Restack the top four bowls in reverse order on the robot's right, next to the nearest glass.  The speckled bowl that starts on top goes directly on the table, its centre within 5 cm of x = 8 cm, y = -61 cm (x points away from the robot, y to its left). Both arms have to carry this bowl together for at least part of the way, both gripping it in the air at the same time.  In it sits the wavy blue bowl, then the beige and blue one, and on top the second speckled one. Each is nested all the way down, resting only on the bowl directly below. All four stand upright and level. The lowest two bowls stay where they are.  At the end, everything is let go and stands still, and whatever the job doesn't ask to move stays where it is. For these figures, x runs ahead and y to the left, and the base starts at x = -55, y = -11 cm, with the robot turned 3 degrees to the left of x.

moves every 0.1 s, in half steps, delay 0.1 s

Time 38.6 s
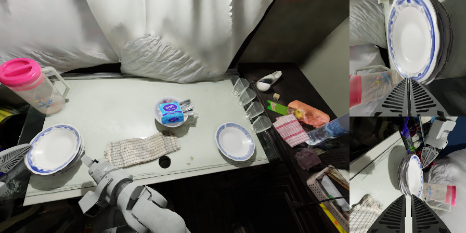C559 R436653284430555546451417526014e550621181 L376666299521549584488587452003e379589155 E500533

R473508491505488487500e496478532
R488502498503494493500e498486520
R498498502e500494508
hold
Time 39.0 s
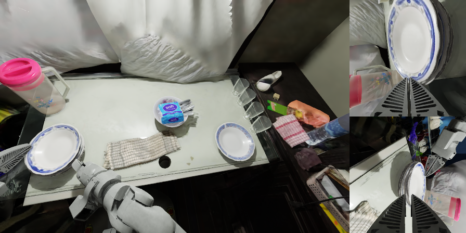C559 R431655281432559543443420520014e549618186 L376666299521549584488587452003e379589155 E500533

R499496504
R499496504
R499498504
R502498502
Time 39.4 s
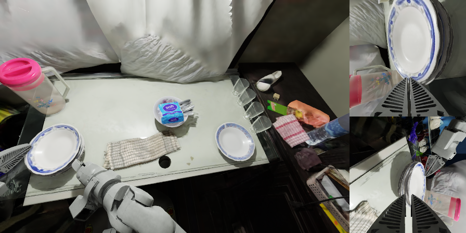C559 R431655281432559543443420520014e549618186 L376666299521549584488587452003e379589155 E500533

hold
R490504510502498498500
R480510519501498496500
R472512521
R472510521
R479508514
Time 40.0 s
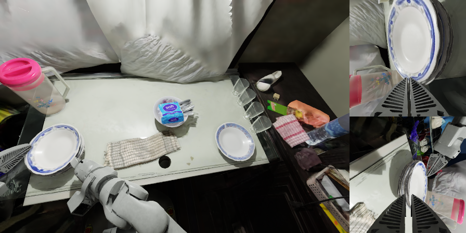C559 R428657284432560542442421520014e545616188 L376666299521549584488587452003e379589155 E500533

R484506511
R484506511
R486508510
R488506508
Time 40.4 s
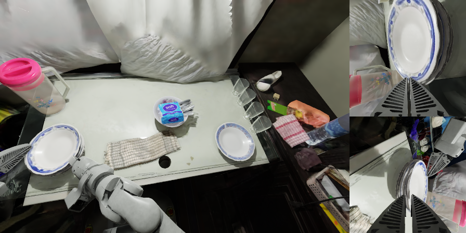C559 R425660286432560542442421520014e542615189 L376666299521549584488587452003e379589155 E500533

R491504506
R491502506
R491502506
R491504506
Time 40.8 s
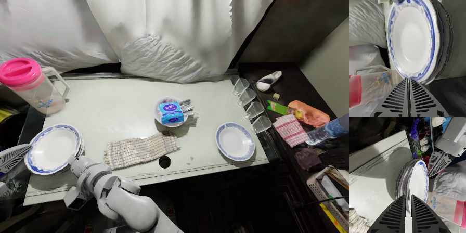C559 R423661287432560542442421520014e539614190 L376666299521549584488587452003e379589155 E500533

R493502507
R495500505
R497498504
hold
